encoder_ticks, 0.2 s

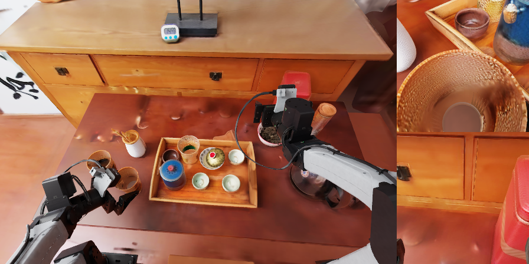R joints 15 98 56 24 9 2, 497 -202 169, 95 9 -31, 10 -99 2, 97. L joints 23 54 13 -12 50 45, 234 271 55, 66 -55 -51, -64 -77 0, 97. Camera 13 -1 698, 56 6 -83, 6 -100 -3
2222,3166,2687,2318,2152,2071,97,2314,2664,2195,1916,2615,2565,97

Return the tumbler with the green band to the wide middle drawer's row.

2168,3081,2631,2279,2080,2042,98,2288,2677,2190,1948,2575,2520,98
